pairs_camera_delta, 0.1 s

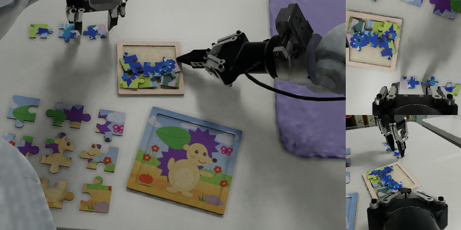R 13 -93 1048, -81 -4 59, 41 -75 52, 0. L -132 -146 1061, -14 35 93, -97 15 -20, 46. Camera 851, 11 -52 -85

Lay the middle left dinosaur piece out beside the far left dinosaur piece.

R: position x=+2 y=+1 z=+2 rotation rx=-0.3 ry=+0.3 rz=-0.1 | L: position x=+1 y=-2 z=-4 rotation rx=+0.0 ry=+0.0 rz=+0.0 grip=-1
